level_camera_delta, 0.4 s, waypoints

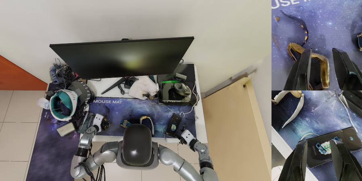R 278 878 16, -53 65 54, 72 0 70, 29. L -200 941 99, 39 74 55, 90 -16 -41, 29. Camera 1013, 1 95 32, 100 -1 0

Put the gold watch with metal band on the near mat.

R501500500500501500501 L499501504498499498501
